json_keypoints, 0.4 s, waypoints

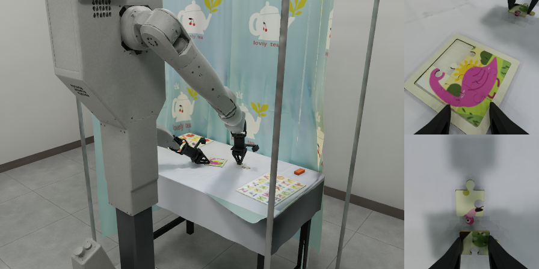R 636 -130 30, 1 -6 -100, -96 -29 1, 27. L 555 34 17, 66 -50 -56, -60 -80 -1, 39. Base. Head 0 51. Camera -947 -1205 883, 72 61 -34, 65 -76 0
{"right": {"points": [634.9, -122.2, 150.0, 658.9, -122.8, 30.0, 613.7, -136.5, 30.4]}, "left": {"points": [475.0, 94.2, 83.4, 537.0, 10.9, 16.5, 572.6, 57.8, 16.9]}, "base": [0.0, 0.0, 0.000], "head": [0.000, 0.896]}

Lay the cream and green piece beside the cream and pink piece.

{"right": {"points": [641.7, -176.1, 158.5, 664.7, -177.9, 38.6, 622.3, -190.7, 38.9]}, "left": {"points": [467.4, 96.5, 76.1, 527.2, 14.7, 5.2, 563.0, 62.2, 5.6]}}
